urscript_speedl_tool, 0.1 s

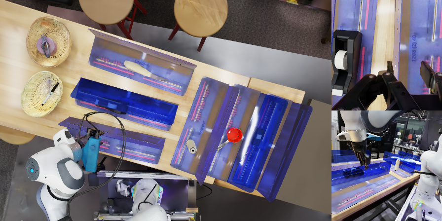R -292 960 -279, 33 94 1, -22 9 -97, 45. Camera 1101, 0 99 -16, 100 0 0

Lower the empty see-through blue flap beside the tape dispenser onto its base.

speedl(in_tool([0.000, 0.000, 0.030, 0.00, 0.00, 0.00]), a=5)
rq_move(125)
